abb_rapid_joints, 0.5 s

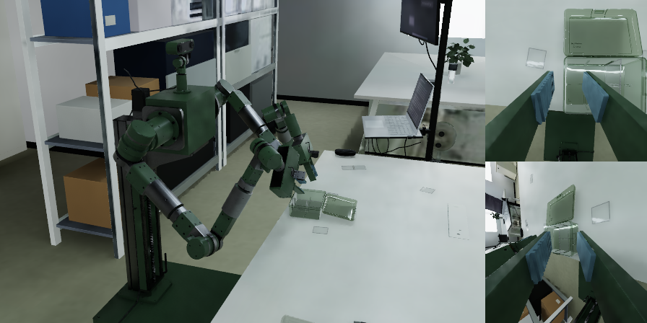R joints 146 -75 -97 -99 65 110 51, 583 -171 164, 33 66 -67, 1 -71 -70, 32. L joints -139 -105 148 -102 -16 129 -71, 580 69 113, 40 3 -92, 6 -100 0, 35. Torso joints 571. Base. Camera 894 -1713 822, -30 89 -34, 95 32 0
T_ROB_R: MoveAbsJ [146.5,-74.7,-97.1,-98.9,65.0,109.9,50.6], vmax, fine, tool0;
T_ROB_R: g_MoveTo 31.9;
T_ROB_L: MoveAbsJ [-138.7,-105.1,147.8,-102.5,-16.3,128.6,-71.4], vmax, fine, tool0;
T_ROB_L: g_MoveTo 35.4;
Set_torso [571.3];
Set_base [0.0,0.0,0.0];

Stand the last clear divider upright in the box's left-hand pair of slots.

T_ROB_R: g_MoveTo 31.7;
T_ROB_L: MoveAbsJ [-141.5,-89.9,137.1,-105.1,-31.0,127.9,-68.0], vmax, fine, tool0;
T_ROB_L: g_MoveTo 50.5;
